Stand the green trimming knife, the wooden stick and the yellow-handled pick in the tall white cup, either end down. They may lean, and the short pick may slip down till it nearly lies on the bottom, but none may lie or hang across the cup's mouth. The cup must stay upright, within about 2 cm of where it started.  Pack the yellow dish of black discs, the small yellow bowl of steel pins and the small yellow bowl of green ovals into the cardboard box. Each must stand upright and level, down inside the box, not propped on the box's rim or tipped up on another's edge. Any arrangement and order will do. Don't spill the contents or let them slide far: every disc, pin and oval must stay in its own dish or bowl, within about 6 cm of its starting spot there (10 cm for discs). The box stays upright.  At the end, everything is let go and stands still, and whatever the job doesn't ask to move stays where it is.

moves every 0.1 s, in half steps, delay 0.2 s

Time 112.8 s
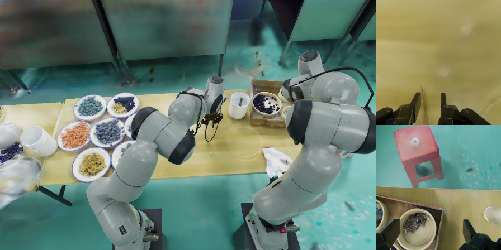C557 R657734435545589503509499400088e589625330 L523781429499600491599503512031e476655343

L492524454481492493500
L498520455483494491500
L500518457483494491500
L500516457483494491500
L501514460485496491500
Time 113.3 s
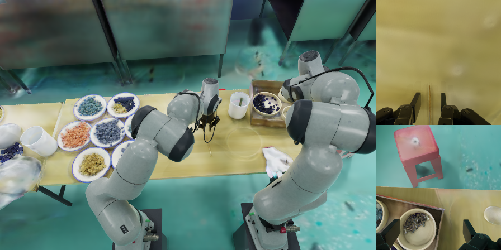C557 R657734435545589503509499400088e589625330 L520786426500599485599503517031e475656345

L503514462487496492500
L504514464487498492500
L506510465489498492500
L508506467489500492500
L510502469489500492500
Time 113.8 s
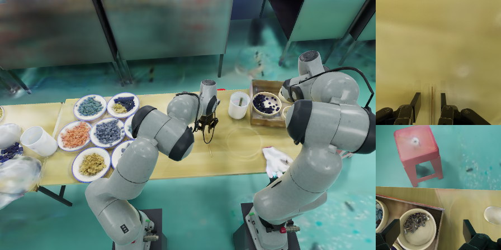C557 R657734435545589503509499400088e589625330 L519789425500598482598503519031e475658346

L510500469492500490500
L510500469492500490500
L509500471492500490500
L505498474491500492500
L502494480495502495500
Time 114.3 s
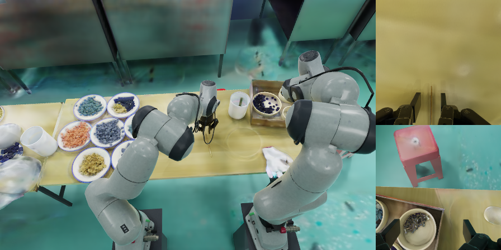C557 R657734435545589503509499400088e589625330 L520790424502598481598502520031e475658346

L499492486496504497500
L498490489
L499490492
L499492496
hold
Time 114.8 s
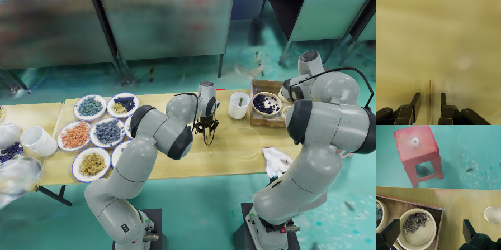C557 R657734435545589503509499400088e589625330 L520790421504598478598500519031e474657347

hold
L500504502
L500504502
L500504502
L500504502
L500504502
L501504504
L501504504
L501504504
L501504504
L501504504
L501504504
L503510505
L505518507
L506520509
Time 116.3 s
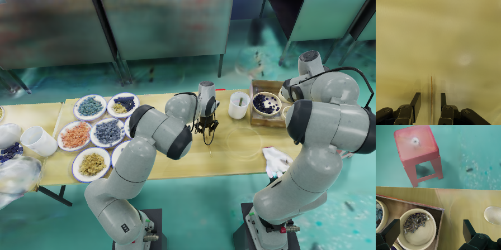C557 R657734435545589503509499400088e589625330 L520789420504597478598500519031e473657346

L510520512
L512516514
L512514514
L512514514
L510514512
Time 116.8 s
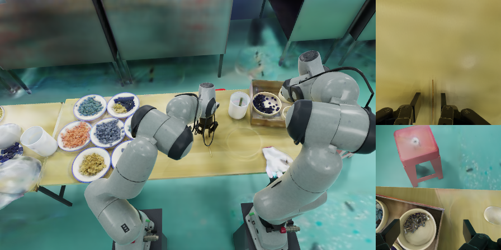C557 R657734435545589503509499400088e589625330 L519792420503597477598501519031e474658347

L510518512
L510520512
L510524512
L510528512
L510528512502500498468
L510528512502500498468
L510528512502500498469
L503528509500500498483
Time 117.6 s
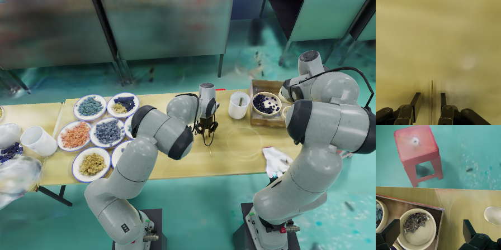C557 R657734435545589503509499400088e589625330 L520792420504597478598501518017e474658347

L497528508
L497528508
L497528508
L497528508
L497528508
L497528508
L497528508
L493514505
L491500503
L491482503
L491466503
L491448503
L492432501
L492436497
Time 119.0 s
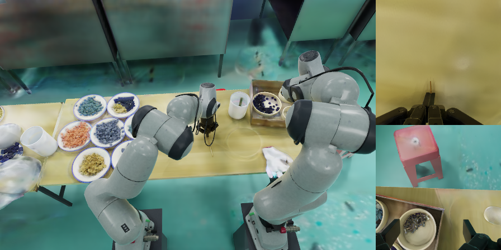C557 R657734435545589503509499400088e589625330 L521792421504597478598500519002e474658347

L492448497
L489462494
L487474494
L485478493
L485478493
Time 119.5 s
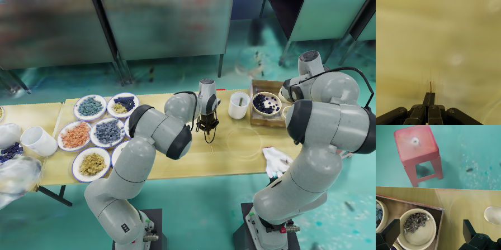C557 R657734435545589503509499400088e589625330 L522786422506597478598498519002e473656346

L487478494
L491482494
L493488495
L497496495
hold
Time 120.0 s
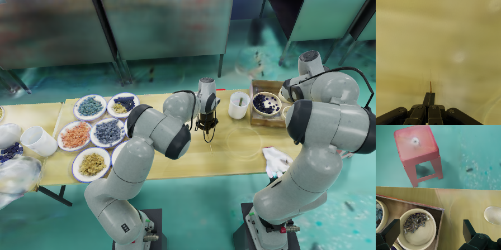C557 R657734435545589503509499400088e589625330 L520784421505597478598499518002e472654346

L502504498
L504504501
L504504503
L506504503
L506504503
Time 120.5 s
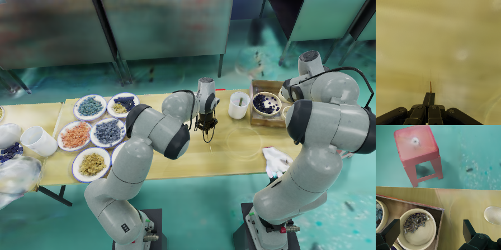C557 R657735435545589503509499400088e589625330 L520783421504597478598500518002e471653345

L506504503
L506504503
L504502503
L503502505
L503502505
L501502504
L501502504
L501502504
L502502502
L503492505502500502497
L505482507
L519456520512500502497
L529432530520502504497
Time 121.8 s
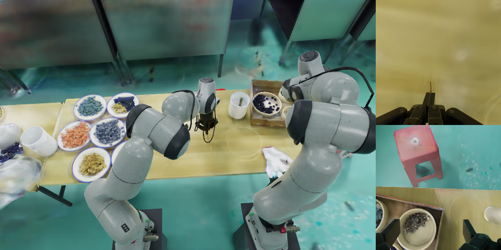C557 R657735435545589503509499400088e589625330 L520783421504598478598500519002e472653344

L546400547531504506497
L557378557541504507497
L565366567547504509497
L567366569552504507497
L566372573552504507497
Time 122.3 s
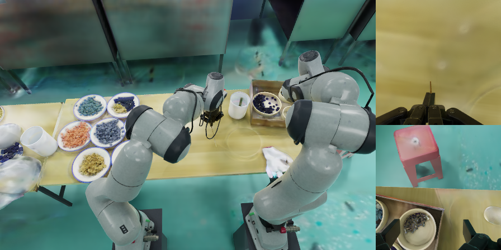C557 R657735435545589503509499400088e589625330 L528771430500600496599500517002e473650340

L565376577552504507497
L563378580553504510497
L564378583553504510497
L566378585553504508497
L569382590553502508497
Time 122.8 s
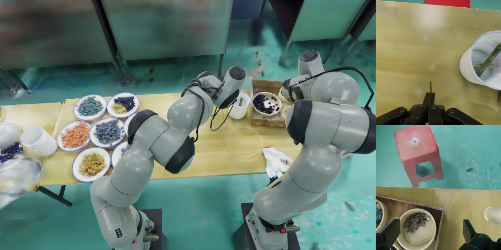C557 R657735435545589503509499400088e589625330 L543744445496594535599500513002e477647332

L570388594555502508497
L572392596557502510497
L571414592555502510497
L568434587551502509497
L554456573541502507497
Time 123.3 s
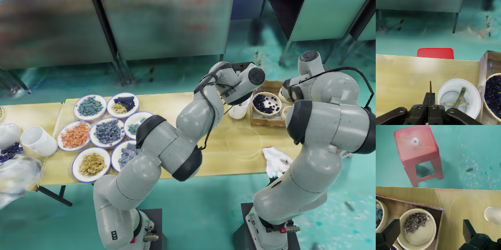C557 R657734435545589503509499400088e590625330 L557722459494576565599499511002e483652329

L547492567539502507497
L541516564539502507497
L529548552531500506497
L520570536523500506497
L510568526517500505497
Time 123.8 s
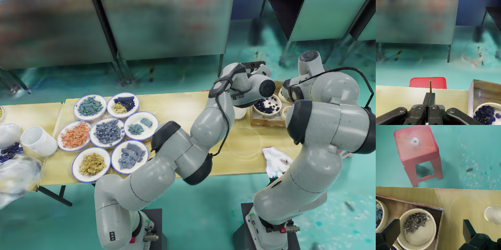C557 R657735435545589503509499400088e590625330 L566722469494559580600499509002e491663330

L501566516511500504497
L494564511510500502497
L488564508508500501497
L485564505506498503497
L481562503506498503497
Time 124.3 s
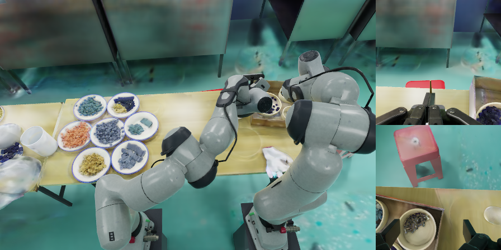C557 R657734435545589503509499400088e590625330 L568739471494555584600499508002e497674331

L481552503
L481540503
L481518503
L483510503
L483506505
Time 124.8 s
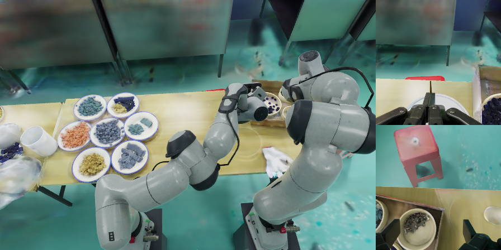C557 R657734435545589503509499400088e590625330 L567752470494554584600499508002e499680331

L483508505
L483508505
L483510505
L483506505
L485504505
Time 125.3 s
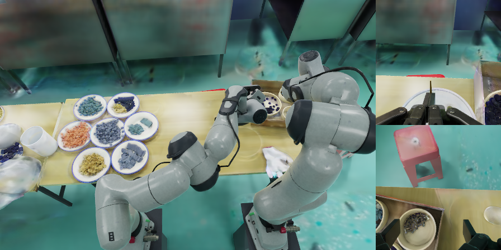C557 R657734435545589503509499400088e590625330 L567755470494554584600499508002e499682331

L485502505
L484498507
L484492507
L486490508
L486488508
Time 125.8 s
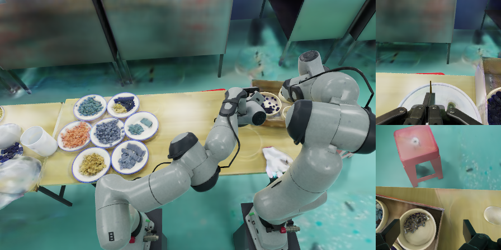C557 R657734435545589503509499400088e590625330 L567758470494554584600499508002e500683331

L486486508
L486486508
L489490504
L492496501
L494500499
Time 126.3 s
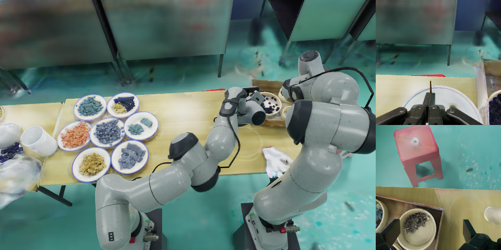C557 R657734435545589503509499400088e590625330 L566757471493553585600500508002e500683331

L496502497
hold
hold
hold
hold
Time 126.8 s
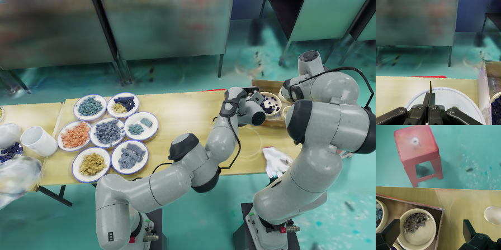C557 R657734435545589503509499400088e590625330 L565757471493552585600500508002e500683330

hold
L500498500498500500514
L500498500498500500513
L500500500498500500513
hold
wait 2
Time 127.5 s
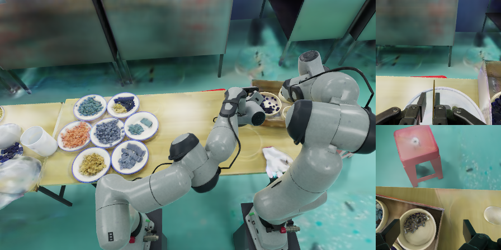C557 R657734435545589503509499400088e590625330 L565757471493552585600500508016e500683330

hold
hold
hold
hold
hold
L499492494
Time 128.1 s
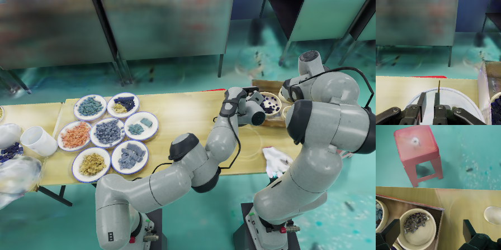C557 R657734435545589503509499400088e590625330 L565756471493552585600500508016e500683330

L500484490
L501456472
L500434453
L501408425
L499388402
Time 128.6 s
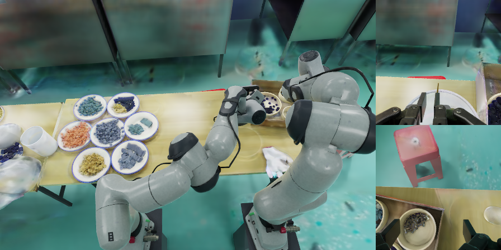C557 R657734435545589503509499400088e590625330 L566753470494553585600498508016e500680329

L493388395501498506540
L487398394501498508540
L481426415501498506540
L478452439499498506540
L477476469501498504540
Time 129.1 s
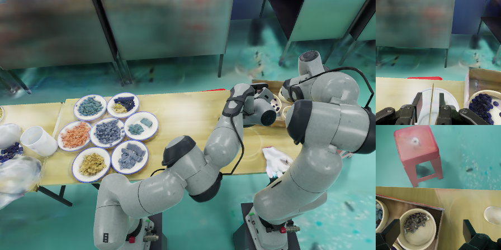C557 R657734435545589503509499400088e590625330 L570734455495553585600498508033e498666318

L477488490501498504536
L482492501503498505523
L487490502505498505511
L492486501505500505500
L494484501505500505500
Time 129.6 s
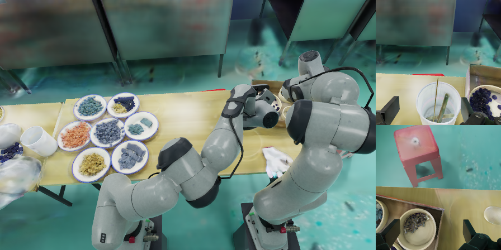C557 R657734435545589503509499400088e590625330 L568732449494555583600499508087e496660313

L496486499
L496492499
L498496498
hold
hold
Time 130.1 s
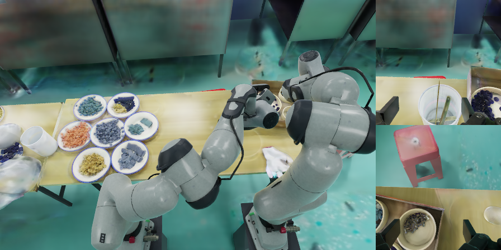C557 R657734435545589503509499400088e590625330 L567730449493553585600501508087e496659312

hold
hold
hold
hold
hold
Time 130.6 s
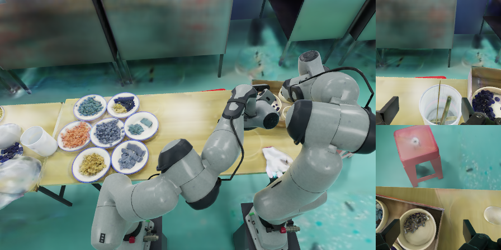C557 R657734435545589503509499400088e590625330 L567730449493553585600501508087e496659311

hold
hold
hold
hold
hold
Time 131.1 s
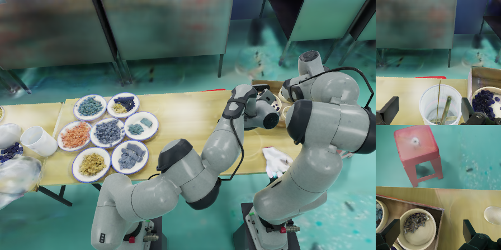C557 R657734435545589503509499400088e590625330 L567730449493553585600501508087e496659311

hold
hold
hold
hold
hold
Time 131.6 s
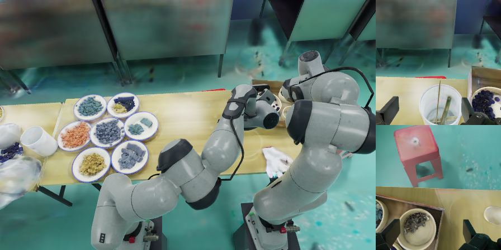C557 R657734435545589503509499400088e590625330 L567730449493553585600501508087e496659311

done
